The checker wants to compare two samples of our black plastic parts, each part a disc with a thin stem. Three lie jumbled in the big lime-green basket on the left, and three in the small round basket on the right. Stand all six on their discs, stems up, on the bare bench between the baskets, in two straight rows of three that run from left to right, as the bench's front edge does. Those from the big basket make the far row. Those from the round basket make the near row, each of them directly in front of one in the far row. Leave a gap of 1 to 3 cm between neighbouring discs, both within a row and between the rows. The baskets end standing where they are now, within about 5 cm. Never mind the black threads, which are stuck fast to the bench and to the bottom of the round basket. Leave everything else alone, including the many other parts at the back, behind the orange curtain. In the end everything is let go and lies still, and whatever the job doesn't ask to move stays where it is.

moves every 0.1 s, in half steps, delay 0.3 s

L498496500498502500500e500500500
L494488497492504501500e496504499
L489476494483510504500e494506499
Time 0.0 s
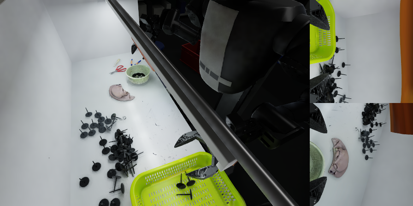C548 R471623461448559438424501565093e583603480 L516622299407526473473502596093e655599350

L484466498477516505500e490510497
L484466498469520504500e488512496
L484468502464524501500e484514496
L487478508460526497500e482516496
L490488513455530492500e480516495
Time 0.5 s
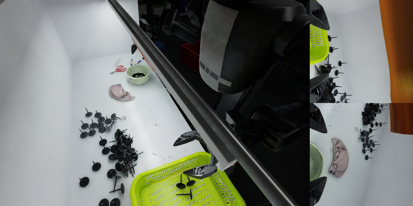C548 R471623461448559438424501565093e583603480 L513615300404520481485518597093e654600349

L496508516452532484500e477518493
L504528513453532476500e475518493
L513548508452532469500e475518493
L525566497452530463500e475518493
L538580485455526458500e475518493
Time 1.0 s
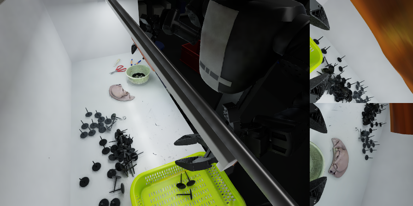C548 R471623461448559438424501565093e583603480 L511615304403526499514553584093e650604348

L550586472458520452500e475516493
L560586461462516451500e477514493
L567578454468512451500e477514493
L571570449472508452500e479512493
L569556453477506459500e482510496
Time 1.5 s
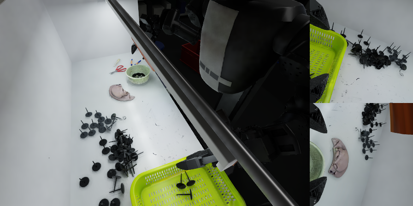C548 R471623461448559438424501565093e583603480 L522635302422563504557567549093e644608346

L560542458482502467500e486508498
L547530466487500474500e490506499
L527516481492500485500e492504497
L507504491e496502499
hold
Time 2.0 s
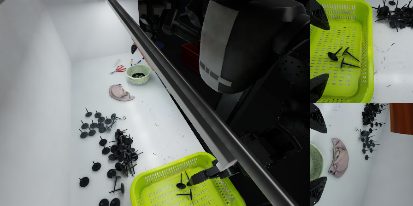C548 R471623461448559438424501565093e583603480 L540652291454588491583547531093e640610345

hold
hold
hold
L493518523494502487460
L484534546487506476460
L473522555492508485460e496502485
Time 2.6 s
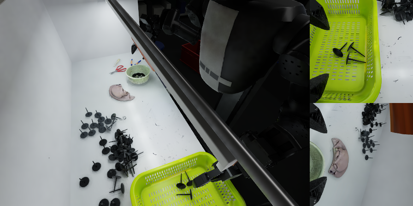C548 R471623461448559438424501565093e583603480 L541652289456589490584545530093e639611344

L474526545490508483460e497502465
L483538536483512476460
L481528536492510485470
L485526522497506490483e490504466
L489530511495504489494e494502455
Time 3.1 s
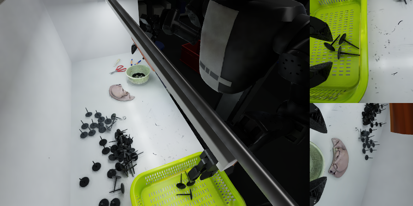C548 R471623461448559438424501565093e583603480 L539661297474594479593530521033e635612342

L491530509493506491500
L495518509497504496500
L496514501e502496466
L497514496e506494456
L499516494
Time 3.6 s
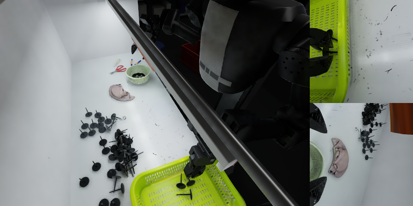C548 R471623461448559438424501565093e583603480 L536666300481595476596524517016e632614337

L498514498
L496514497
L497514496e499496476
L498512498e502494472
L500506498
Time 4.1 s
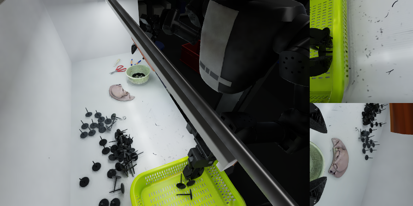C548 R471623461448559438424501565093e583603480 L536670299481595476596523517016e633613332

hold
hold
hold
hold
hold
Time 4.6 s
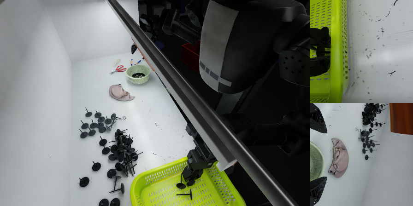C548 R471623461448559438424501565093e583603480 L535671299481595476596524517016e633612329

L500502502500500500494
L500502502500500500494
L500502500500500498492
L502500500500500498494
L500500500500500500495
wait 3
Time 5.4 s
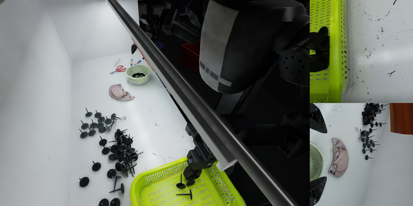C548 R471623461448559438424501565093e583603480 L535672299481595476596523517004e633612328

hold
L506476503500500500504
L507452505
L504434501501500510500
L504428497500500518500
L510424489501500526500
L508420487502502533500
L515416478500500534500
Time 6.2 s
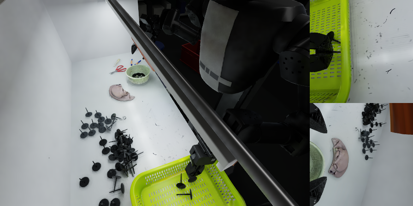C548 R471623461448559438424501565093e583603480 L536662300477595477595527517003e636610328

L515412476499500538500
L515448482499500522500
L514486488
L501496496
L498496498
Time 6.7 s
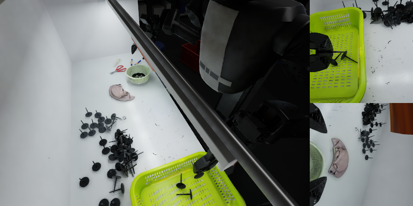C548 R471623461448559438424501565093e583603480 L538642297449584479583554516003e653600329

L498496498
L498496498
L498496498
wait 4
L495502507502500500500e496504501
L478506525509504505500e492508501
L455514553519508513500e486512500
L433520578528510520500e478518499
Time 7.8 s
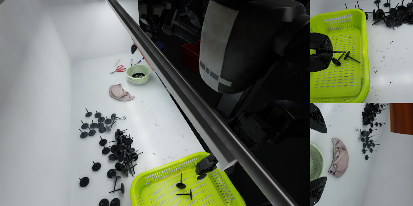C548 R471623461448559438424501565093e583603480 L538642297449584479583554516003e654599329

L418518604535512525500e472522498
L409512623543512528500e464526497
L403504640549512529500e458530496
L401494650553512529500e452532496
L406484659559510530500e448532495
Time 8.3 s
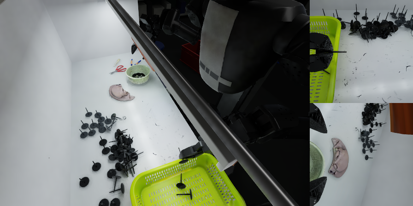C548 R471623461448559438424501565093e583603480 L520644319433574506573564524003e648603328

L415480658561508526500e446530495
L425478654560506520500e440528494
L435480643559502514500e439526492
L444490632558498506500e439522492
L456504619555496499500e439520492
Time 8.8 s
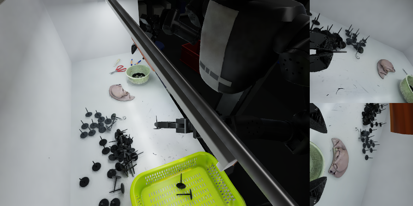C548 R471623461448559438424501565093e583603480 L498639354419544540559563551003e637610327

L466518606547494494500e441516490
L476538594540492487500e443512490
L485554581533492482500e445510491
L495566568525492479500e451506491
L501572553519490476500e455504490
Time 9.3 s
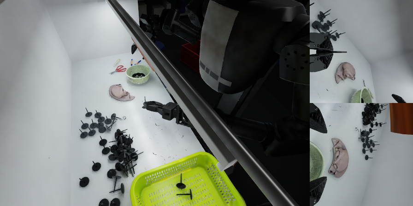C548 R471623461448559438424501565093e583603480 L485638382415518550553531579003e623615324

L507574541513492478500e459502491
L510570530507494481500e465502493
L510562519502494482500e473500494
L508546515502494486500e478500497
L507526511501498492500e488500500
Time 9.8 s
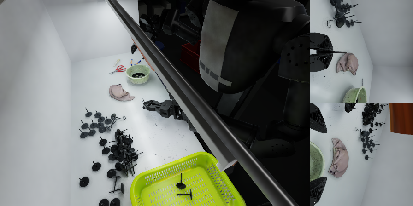C548 R471623461448559438424501565093e583603480 L484655395414524545547505588003e611616321

L505512509e496500501
L501504504
L501502504
L501502504
L501502504
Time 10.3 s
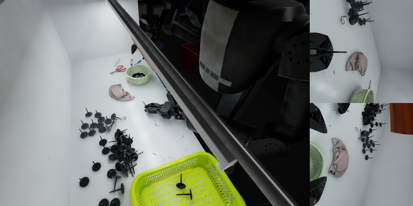C548 R471623461448559438424501565093e583603480 L485663396415531543545500589003e607616320

hold
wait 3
L500508500
L498514500
L500516500
L500514500
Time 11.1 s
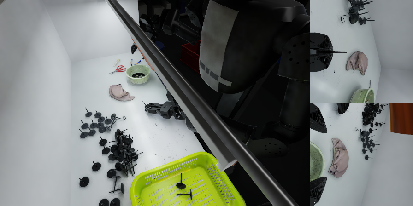C548 R471623461448559438424501565093e583603480 L485663397415531543545500589003e607616321

L500514502
L500514502
L500506502
hold
hold
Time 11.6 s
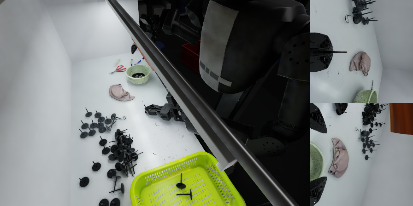C548 R471623461448559438424501565093e583603480 L485667397415531543545499589003e607616322

hold
L500500500500500502540
L500500500500500502540
L500500500500500500535
L500500500500500500516
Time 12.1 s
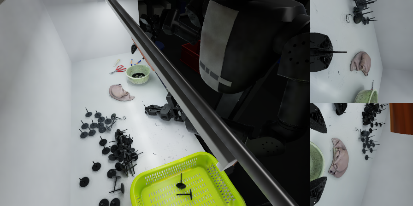C548 R471623461448559438424501565093e583603480 L485667397415531543545500589010e607616322

L500498500500500500506
hold
hold
hold
hold
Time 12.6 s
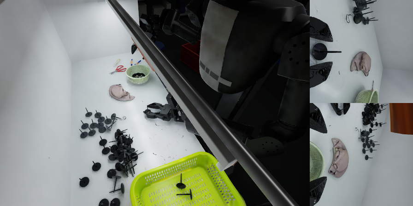C548 R471623461448559438424501565093e583603480 L485668397415531543545500589045e607616322

L526470487
L554440473
L541458479
L515486492
hold
L501502496
L500504498
hold
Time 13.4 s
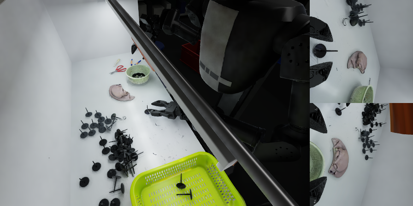C548 R471623461448559438424501565093e583603480 L492660394415530543545500589045e613614316

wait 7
L498492498500500502500e502500500
L489472492501502508500e508500503
L480442485500504516500e516500504
L473418472499504524500e521500507
L473398460494506531500e529498508
L477394447487508535500e535496511
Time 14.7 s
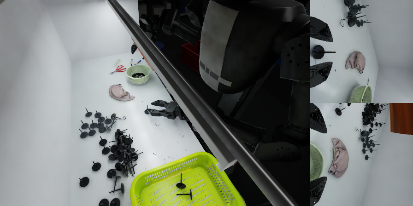C548 R471623461448559438424501565093e583603480 L491657393414528544546502589045e615614316

L487392434479510536500e541494511
L502404422469510534500e547492512
L515422413460510531500e553488511
L530448407448510523500e555486511
L544476399437508516500e559482512
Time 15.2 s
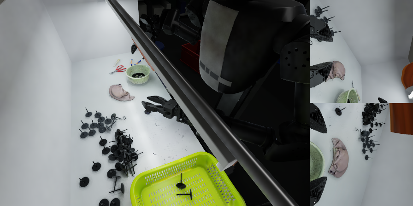C548 R471623461448559438424501565093e583603480 L487631382414509550551527582045e623613319

L555506388431508505500e559478512
L567534378424506494500e559476512
L577550361419502485500e559472510
L588560350421500475500e557470510
L598560341424496468500e551468509
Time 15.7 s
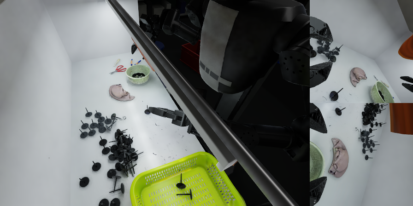C548 R471623461448559438424501565093e583603480 L500627355420531551554574541045e638608322

L606550337428492464500e549468509
L609534345434492465500e543468508
L603520360444490466500e535472507
L590508383456490470500e528476504
L568498414466492479500e520482503
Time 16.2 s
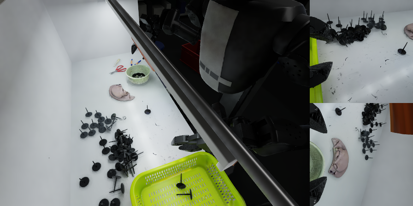C548 R471623461448559438424501565092e583603480 L526643315436576511576565492045e650601324

L539496449479496487500e512490502
L516498482493498495500e504496501
L501496494
hold
hold
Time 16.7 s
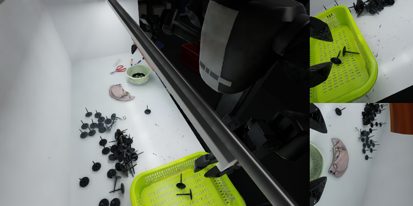C548 R471623461448559438424501565092e583603480 L541644297450586488586547482045e655597325

hold
L486524500492502503494
L474552501485504506494
L474560513489504507488
L472560510487504506488
L469562508485504506488
L477548509491502505488
